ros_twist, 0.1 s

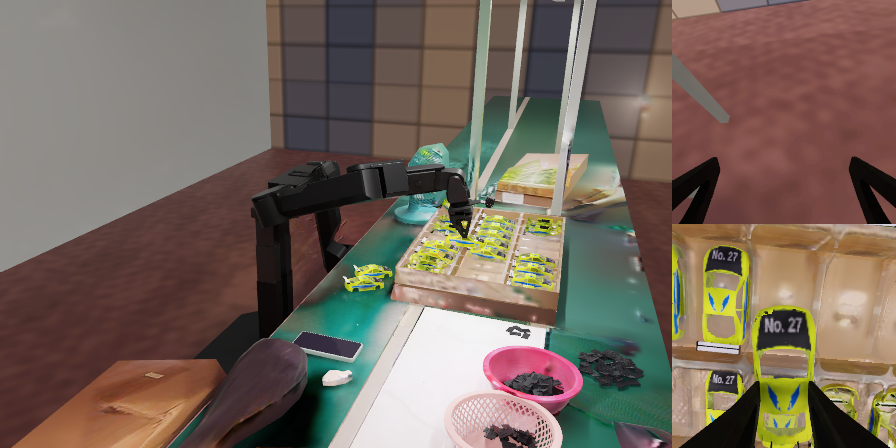R 710 -89 162, 23 1 -97, 9 -100 1, 35. L 610 263 -228, 84 8 -53, 1 -99 -12, 99. Base. Camera 943 -1833 815, -33 88 -34, 94 35 0

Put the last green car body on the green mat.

right_twist: {linear: {x: -0.161, y: 0.018, z: 0.003}, angular: {x: 0.04, y: 0.08, z: 0.34}}
right_gripper: {position: 0.000}
left_twist: {linear: {x: 0.000, y: 0.000, z: 0.000}, angular: {x: 0.00, y: 0.00, z: 0.00}}
left_gripper: {position: 0.099}
cmd_vel: {linear: {x: 0.000, y: 0.000}, angular: {z: 0.00}}
